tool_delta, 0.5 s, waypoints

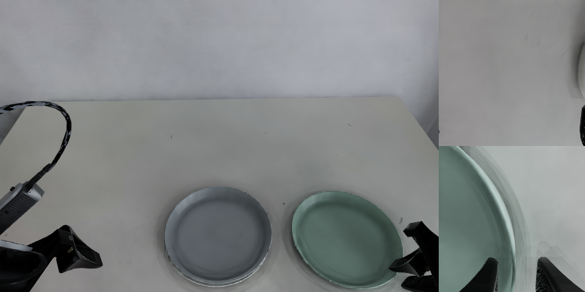R 269 474 195, -31 88 36, 55 48 -68, 26. L -210 428 167, 41 88 25, 76 -48 44, 93. Camera 509, -1 71 70, 100 1 0

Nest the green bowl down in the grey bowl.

R500499514500500498490 L500500500500500500501
